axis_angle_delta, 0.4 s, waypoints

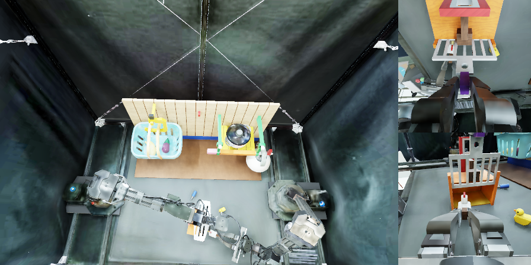R -181 -114 51, 35 92 -17, 93 -36 -1, 8. L -133 -54 167, -6 -40 -91, 99 -17 1, 12. Camera -216 12 1228, 44 -1 -90, 2 -100 2

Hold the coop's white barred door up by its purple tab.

right position: 0.0 0.0 -0.1; rotation: 0.36 0.70 0.62 0.2; gripper: 0.0
left position: 0.1 -0.1 0.2; rotation: -0.87 0.49 0.03 0.6; gripper: 0.0
